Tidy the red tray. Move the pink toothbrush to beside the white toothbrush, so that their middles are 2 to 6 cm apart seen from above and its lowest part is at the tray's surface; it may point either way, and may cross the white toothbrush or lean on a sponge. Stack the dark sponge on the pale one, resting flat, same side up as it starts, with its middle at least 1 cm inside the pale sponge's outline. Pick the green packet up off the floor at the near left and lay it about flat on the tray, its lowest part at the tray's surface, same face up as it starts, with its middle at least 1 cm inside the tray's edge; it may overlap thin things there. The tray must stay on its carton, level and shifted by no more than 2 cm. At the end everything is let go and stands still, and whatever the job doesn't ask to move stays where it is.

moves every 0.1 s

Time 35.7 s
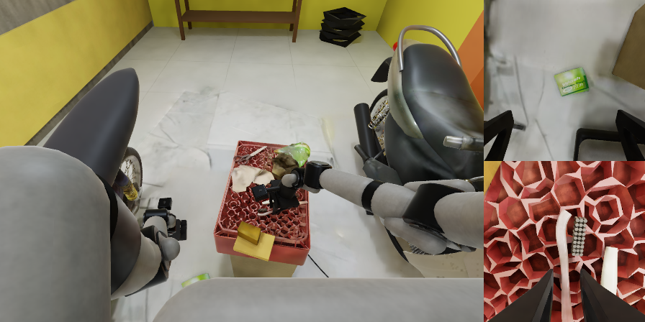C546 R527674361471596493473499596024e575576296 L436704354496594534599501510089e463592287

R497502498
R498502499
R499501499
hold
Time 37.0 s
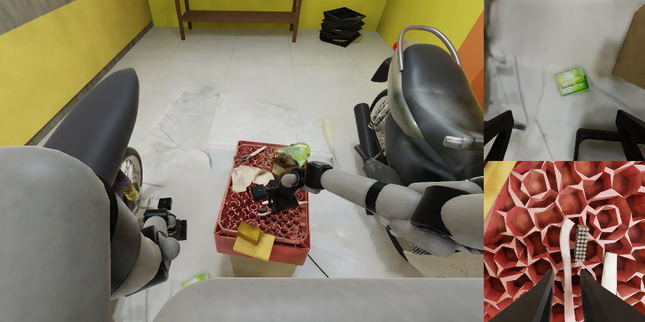C546 R525671359468595494472497596024e579575295 L436704354496594534599501510089e463592287

R509469500505508503500
R518478504504516502500
R519487499502519503500
R516489495501518504500
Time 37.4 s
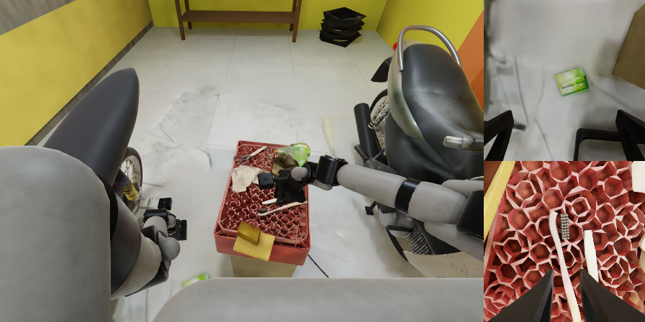C546 R529660360463593507492490599024e591572290 L436704354496594534599501510089e463592287

R515490493501518504500
R517489495501518503500
R516487497502518504500
R516488497502518504500
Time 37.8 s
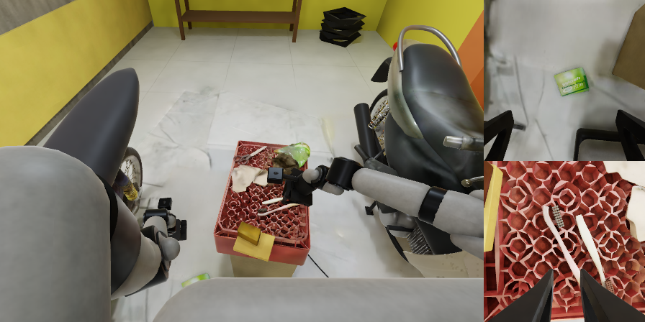C546 R534654359460590519517487598024e598571284 L436704354496594534599501510089e462592287

R516489495501518504500
R516489494501519504500
R510495496500511502500
R505502496499503500500
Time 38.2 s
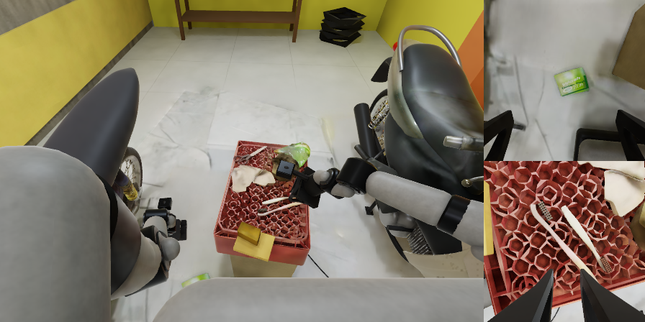C546 R539650358461587528536486592024e603572279 L436704354496594534599501510089e462592287

R502504498
R500502499
R500502498
R500502498
R500503499
R500502499
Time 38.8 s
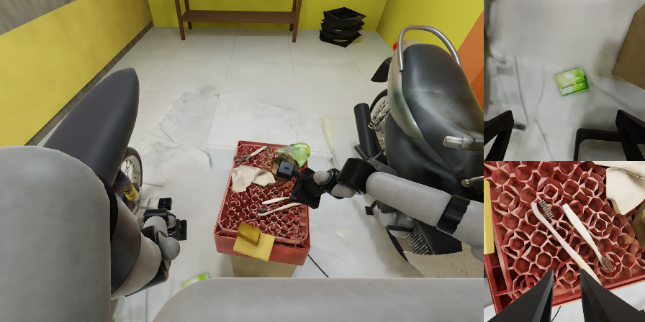C546 R539650357461588528536487592024e603572279 L436704354496594534599501510089e462592287

R500502499
hold
hold
R494502487500500500540
R488504473500499500540
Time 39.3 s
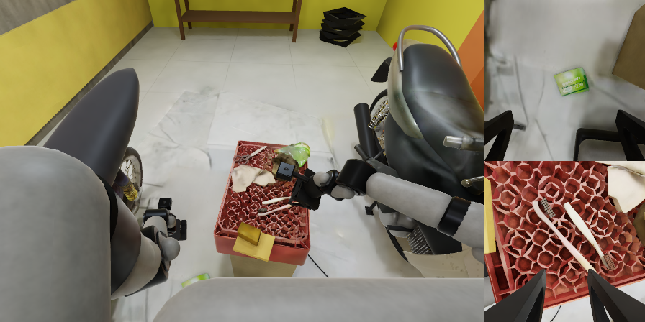C546 R538650355461588528536486592047e604572278 L436704354496594534599501510089e462592287

R486505471500498501540
R489509470499499501534
R490508470500499500522
R485509464500498500509
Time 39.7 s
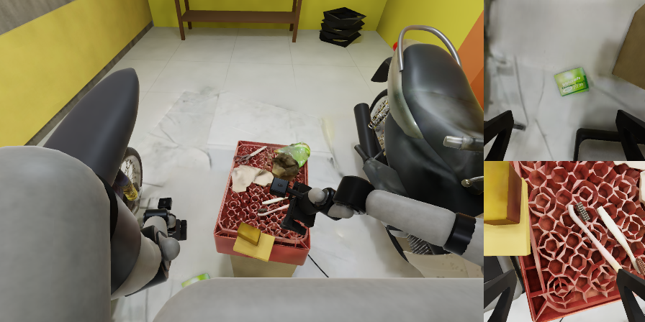C546 R532652343460587527534487593089e605574274 L436704354496594534599501510089e462592287

R490508475
R492509479
R491510477501499500500
R485512468
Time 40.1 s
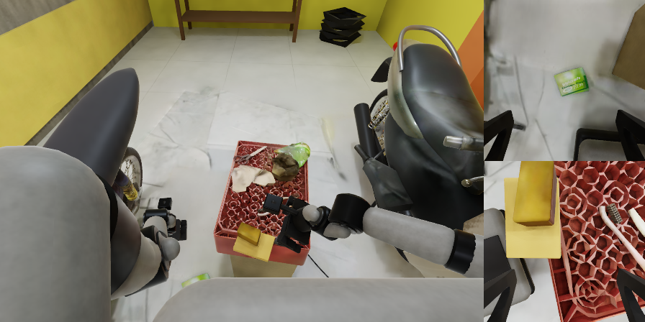C546 R528656332459587526533488594089e605576270 L436704354496594534599501510089e462592287

R488518470
R491519479501499500500
R489522492
R486524502
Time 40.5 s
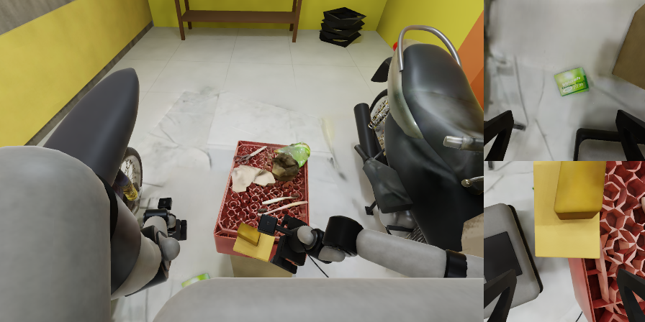C546 R525665325460588525532488594089e603580267 L436704354496594534599501510089e462592287

R484521509
R485517507
R489512506
R491510507
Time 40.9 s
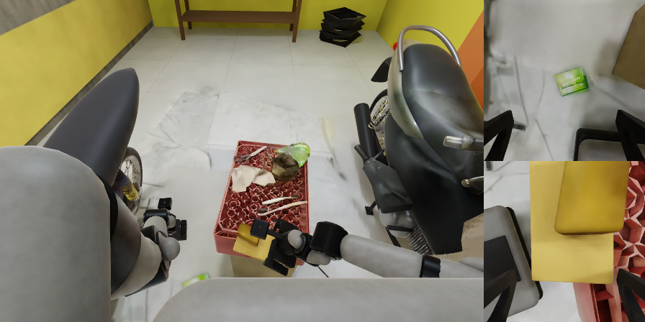C546 R521672327460588524532489594089e598585268 L436704354496594534599501510089e463592287

R493509507
R493508505
R494503504
R496501504502500501489
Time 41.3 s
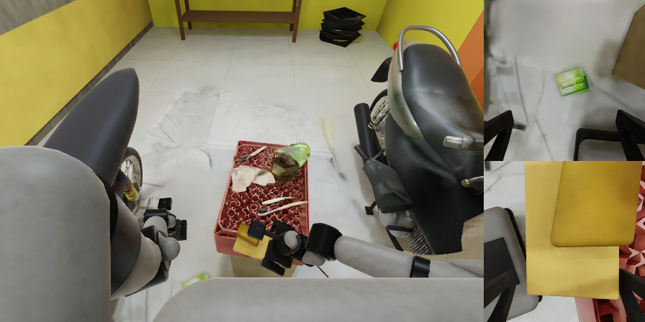C546 R520674327460588524532489594087e595587269 L436704354496594534599501510089e463592287

R497501504502500501489
R498501503501500501481
R498499504501500501488
R498498504501500501493
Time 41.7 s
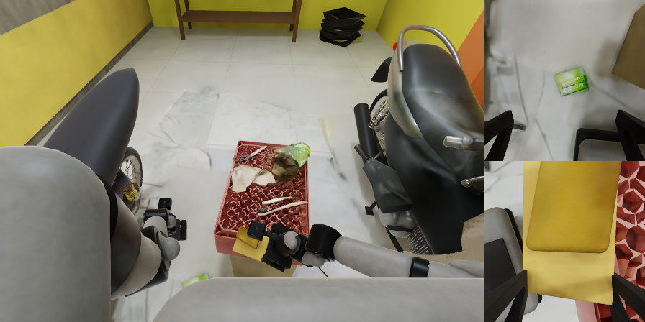C546 R519675327459588525532489594066e595588269 L436704354496594534599501510089e463592287

R498499504
R498499504
R499499503
R500500502
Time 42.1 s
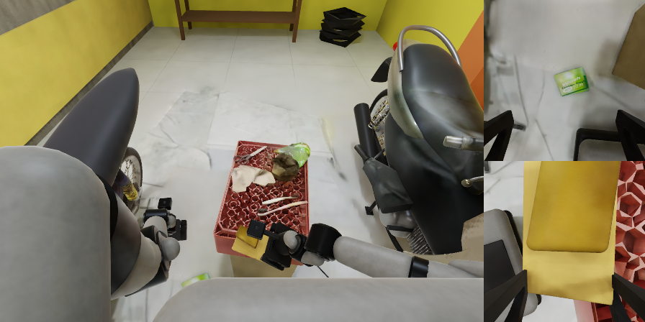C546 R519675328459588525532488594066e595588269 L436704354496594534599501510089e462592287

hold
R500500503498500501500
R501500504496500501500
R501499505494500502500
R501498507494500502500
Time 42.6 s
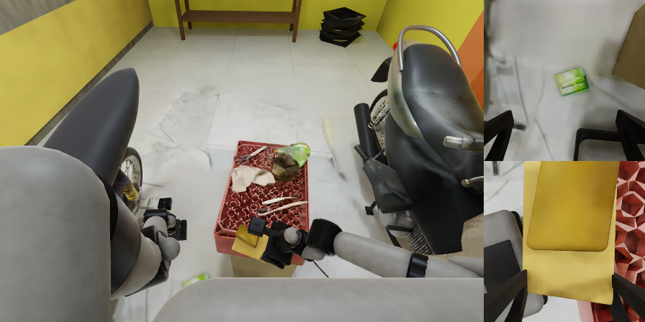C546 R519675329457588519532495595066e595587270 L436704354496594534599501510089e463592287

R501498507495500502500
R501499505496500501500
R500499503498500501525
R500500502499500500525
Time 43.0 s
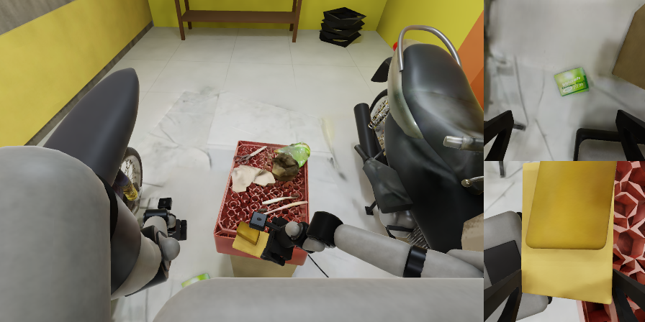C546 R519674330455588515532500595082e594587271 L436704354496594534599501510089e463592287

R500500501499500500515
hold
hold
hold
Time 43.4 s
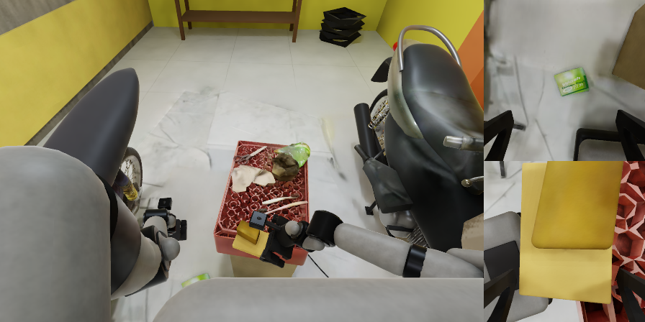C546 R519674330455588515532500595089e595586272 L436704354496594534599501510089e462592287

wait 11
R507488498
R513475496
R518472498
R522477501502506499500
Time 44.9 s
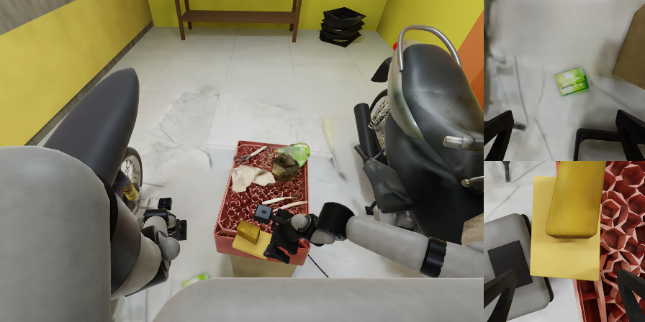C546 R522664330454587515532501595089e600582271 L436704354496594534599501510089e462592287

R522477503503511500500
R521479508504516501500
R519486505504518502500
R519491504504519502500
